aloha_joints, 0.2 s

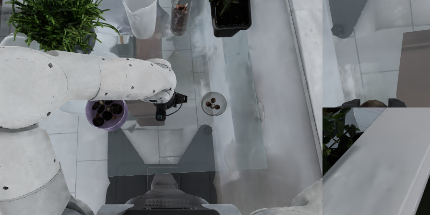R joints -13 -28 61 -45 10 37 80, 563 -500 409, 72 41 -56, 50 -87 1, 80. L joints 146 84 -127 -106 -10 -17 -29, 341 -10 114, 0 -14 -99, 11 98 -14, 19. Camera 157 12 855, 22 0 -97, 0 -100 0
[2.547, 1.465, -2.219, -1.855, -0.167, -0.294, -0.508, 0.24, -0.227, -0.493, 1.059, -0.791, 0.173, 0.646, 1.388, 1.00]

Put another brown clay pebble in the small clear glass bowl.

[2.600, 1.521, -2.278, -1.789, -0.216, -0.261, -0.536, 0.09, -0.227, -0.493, 1.059, -0.791, 0.173, 0.646, 1.388, 1.00]
